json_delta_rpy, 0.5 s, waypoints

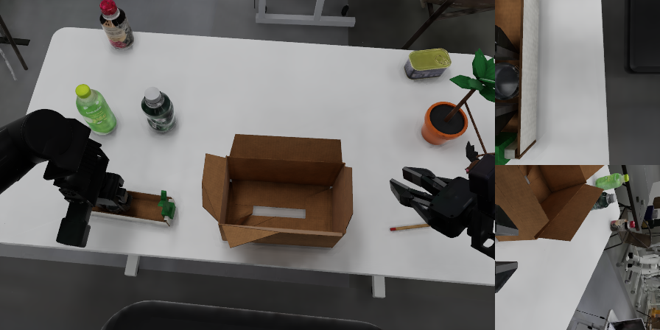R 438 -233 211, 55 67 -50, 77 -64 0, 28. L 375 338 22, 0 0 -100, 0 100 0, 46. Camera 140 4 896, 39 6 -92, 15 -99 0

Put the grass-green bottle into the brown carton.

{"right": {"position": {"x": 0.0, "y": 0.3, "z": 0.0}, "rotation": {"roll": 0.0, "pitch": 0.0, "yaw": -0.1}, "grip": 0.25}, "left": {"position": {"x": 6.4, "y": 0.0, "z": 103.9}, "rotation": {"roll": 0.9, "pitch": -4.2, "yaw": 12.0}, "grip": 0.44}}
